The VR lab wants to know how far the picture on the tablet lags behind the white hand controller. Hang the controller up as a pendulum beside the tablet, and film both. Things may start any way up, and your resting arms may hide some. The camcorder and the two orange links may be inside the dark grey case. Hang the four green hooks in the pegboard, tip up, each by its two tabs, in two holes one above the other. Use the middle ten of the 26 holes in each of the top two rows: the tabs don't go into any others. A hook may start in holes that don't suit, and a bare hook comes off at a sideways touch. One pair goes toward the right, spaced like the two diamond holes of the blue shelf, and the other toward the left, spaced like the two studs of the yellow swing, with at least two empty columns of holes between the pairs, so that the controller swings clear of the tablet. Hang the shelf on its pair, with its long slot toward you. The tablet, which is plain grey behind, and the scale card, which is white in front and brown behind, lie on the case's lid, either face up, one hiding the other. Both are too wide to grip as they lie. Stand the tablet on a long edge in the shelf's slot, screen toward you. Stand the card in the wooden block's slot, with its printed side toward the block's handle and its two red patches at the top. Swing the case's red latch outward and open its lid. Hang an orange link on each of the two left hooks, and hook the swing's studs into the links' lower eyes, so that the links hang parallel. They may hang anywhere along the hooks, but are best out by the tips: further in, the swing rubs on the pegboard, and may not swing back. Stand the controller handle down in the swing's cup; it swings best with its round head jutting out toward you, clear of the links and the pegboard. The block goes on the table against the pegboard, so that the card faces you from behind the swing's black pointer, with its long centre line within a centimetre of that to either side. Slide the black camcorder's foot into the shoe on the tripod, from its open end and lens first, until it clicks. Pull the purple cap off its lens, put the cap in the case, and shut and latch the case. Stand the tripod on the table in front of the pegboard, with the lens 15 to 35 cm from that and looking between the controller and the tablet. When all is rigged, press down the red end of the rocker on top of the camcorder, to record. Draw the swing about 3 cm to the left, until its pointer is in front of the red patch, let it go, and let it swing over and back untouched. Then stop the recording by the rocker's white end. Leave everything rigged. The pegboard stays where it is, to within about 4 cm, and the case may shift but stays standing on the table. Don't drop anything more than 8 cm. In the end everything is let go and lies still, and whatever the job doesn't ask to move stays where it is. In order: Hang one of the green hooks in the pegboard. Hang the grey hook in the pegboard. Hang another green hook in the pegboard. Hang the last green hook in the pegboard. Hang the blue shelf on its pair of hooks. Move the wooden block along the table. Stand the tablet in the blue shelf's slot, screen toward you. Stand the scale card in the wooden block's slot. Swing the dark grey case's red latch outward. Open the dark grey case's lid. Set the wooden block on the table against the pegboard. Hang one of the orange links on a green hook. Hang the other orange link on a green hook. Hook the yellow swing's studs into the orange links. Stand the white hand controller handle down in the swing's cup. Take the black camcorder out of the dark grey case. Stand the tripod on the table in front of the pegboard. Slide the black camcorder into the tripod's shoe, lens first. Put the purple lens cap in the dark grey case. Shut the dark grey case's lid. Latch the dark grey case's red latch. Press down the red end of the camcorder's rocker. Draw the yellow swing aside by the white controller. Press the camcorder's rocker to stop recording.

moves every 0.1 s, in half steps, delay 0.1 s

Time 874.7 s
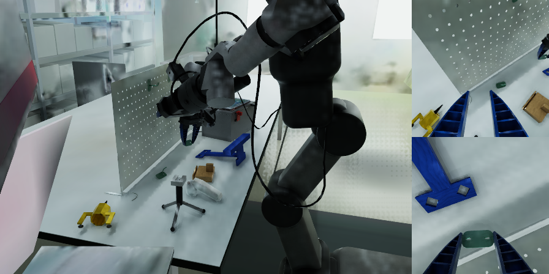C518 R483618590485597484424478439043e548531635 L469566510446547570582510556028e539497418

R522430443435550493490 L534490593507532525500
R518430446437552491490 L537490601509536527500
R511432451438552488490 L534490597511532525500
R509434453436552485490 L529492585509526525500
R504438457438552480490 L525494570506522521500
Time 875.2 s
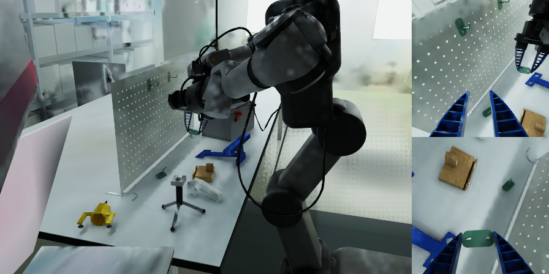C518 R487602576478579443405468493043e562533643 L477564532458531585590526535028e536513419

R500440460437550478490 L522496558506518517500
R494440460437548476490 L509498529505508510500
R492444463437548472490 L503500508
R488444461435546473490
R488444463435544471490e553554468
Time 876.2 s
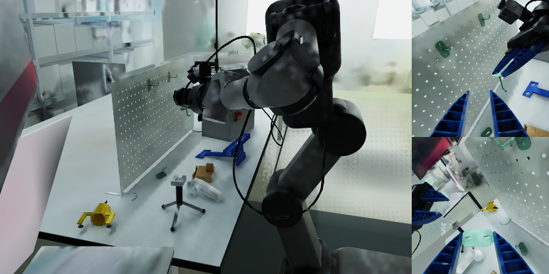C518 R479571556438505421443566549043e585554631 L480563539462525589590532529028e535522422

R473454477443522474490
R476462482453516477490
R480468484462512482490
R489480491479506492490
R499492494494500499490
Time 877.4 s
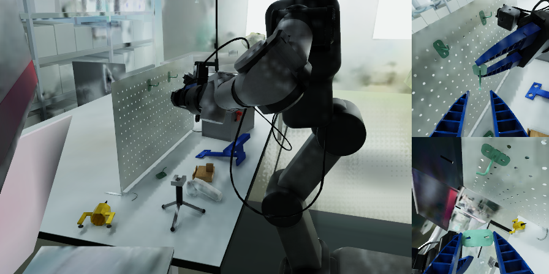C518 R475563553430491429460587529043e588560622 L477565544462525589590532530028e528522425

L491504527
L493504525
L496502517
L501498508
L502498502500500500471
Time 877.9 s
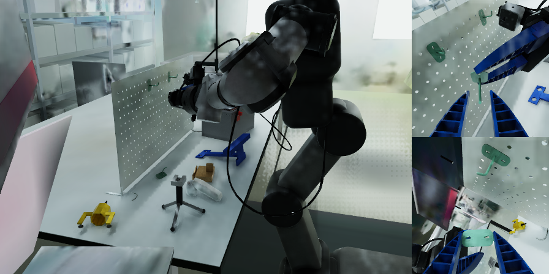C518 R475563553430491429460587529043e588560623 L475566549462525589590532529028e521523428

L502498502500500500471
L502498502500500500485
hold
hold
hold
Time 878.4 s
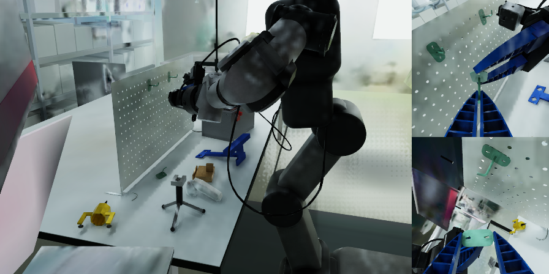C518 R475563553430491429460587529044e588560623 L475566549462526589590532529003e521523428

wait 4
R500500500500500500516
R500500500500500500516
R500500500500500500514
hold
hold
hold
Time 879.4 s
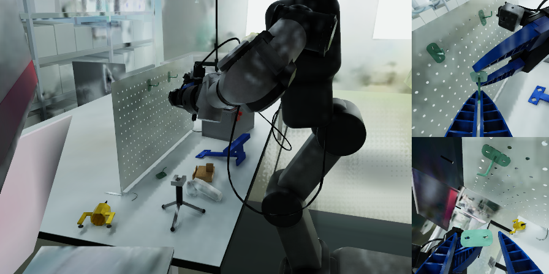C518 R475563553430491429459587529058e590559623 L475566549462525589590532529003e521523428

hold
R518504520
R538506538
R545508550
R547506547
R532502559513508509500 L501496508495502494497
R517496571524516520500 L504494516491502487497
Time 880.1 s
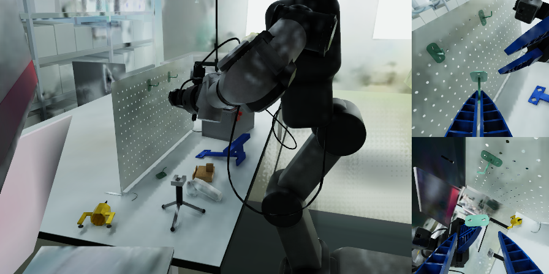C518 R485564564429492430458584533058e599557625 L475566549463528589591530529003e518520430

R511492589535520526500 L502486522486500485497
R515492603541522530500 L501486526486498483497
R516490615548526531500 L496482535486494483497
R516490619549526529500 L492480539486490481497
R518490617551524527500 L489474549484480480497
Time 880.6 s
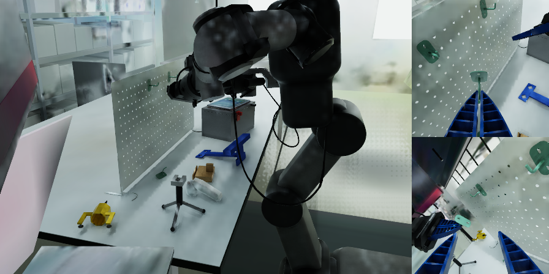C518 R488562594416496446450546574058e612554625 L473563557462547580593516534003e502505443

R516492617553524527500 L486472554484470478497
R515492603546522521500 L490468557488460479497
R514494593540520518500 L487468552490450481497
R512494575533514513500 L493468553497444486497
R509496563529512509500 L487472550499436490497
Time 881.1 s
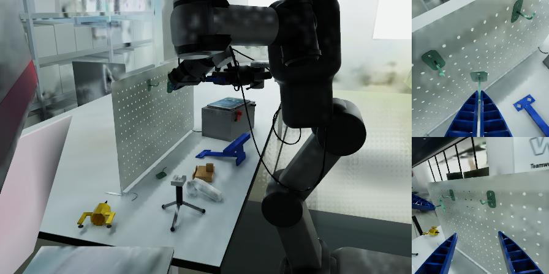C518 R491560617409500459459505591058e618552623 L468557568441563551568505573003e490501472

R506498534517508506500 L490482553501440492497e485506664
R501502512 L486484558505444493497e504498654
L483488552504454498497
L483492546504462498497
L491496525502480500497
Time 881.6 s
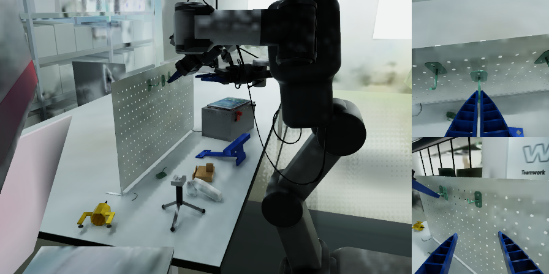C518 R492560620408500461461500592058e619552623 L464555579428565525532500595003e489503500

L499498508e506490515
Le500488502
hold
hold
hold
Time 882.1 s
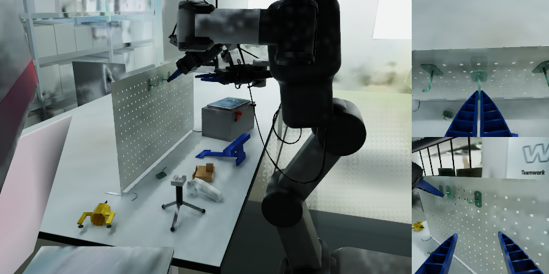C518 R492560620408500461461500592058e619552622 L464554580427564523531500595003e490501506

hold
L494500501
L490502503
L488502501
L488502501500500502497e502478504
L490502501e503474506
L492498501
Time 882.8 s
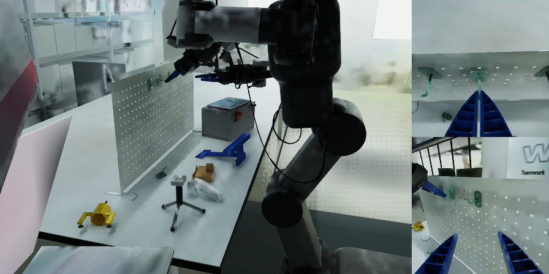C518 R492560620408500461461500592058e619552622 L462555581427564523530500595003e490500506

hold
hold
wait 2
L500502500496500500507
L498502500
L498502502
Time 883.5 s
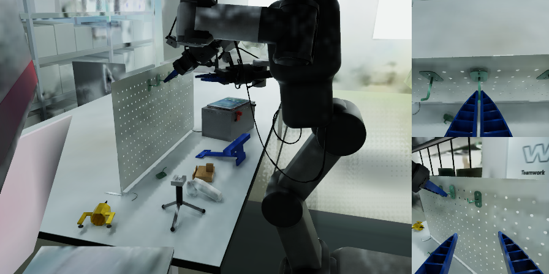C518 R492560620408500461461500592058e619552622 L461555581427564522530501595003e490498506

L496504502e503486506
L496504502e503482506
L496502500
hold
L498504500
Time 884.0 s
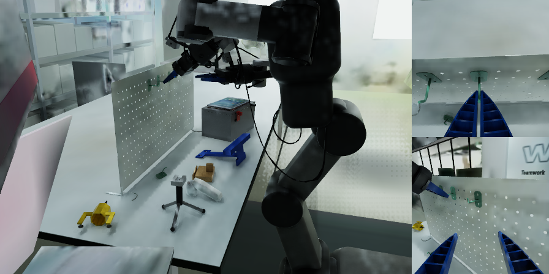C518 R492560620408500461461500592058e619552622 L461556581427564522530502595003e491496507

hold
hold
hold
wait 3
R493518475482500484472 L500500502500500500516
R485536451465500470472 L500500502500500500515
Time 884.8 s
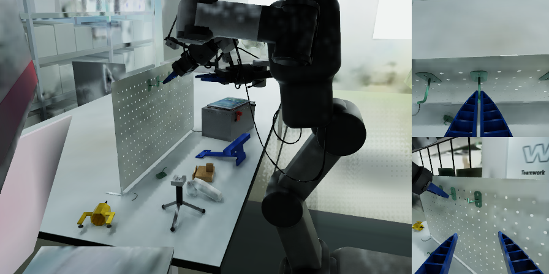C518 R490563618407503462463512592040e618550626 L460556581426564522530501595013e491496507

R480550428456500460484 L518486496498500498509
R477558418449504455500 L533472490
R477556412449506455500 L539464492
R479556412449506455500 L537466490e508456503
R481552418453508459500 L520486462512498483500e490464447
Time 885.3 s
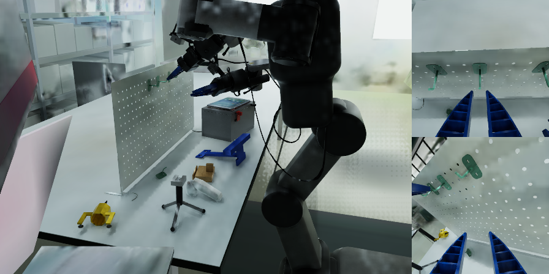C518 R484576601409521464484562577031e610542638 L467551579427565521529502596018e491493501

R484550423460508462500 L503504431523494467500
R481558418455512458500 L491518394526494459500
R475562412449518453500 L495524380528500457500
R472564406447524451500 L490526366525504467500
R470562405446530449500 L490526366520510478500
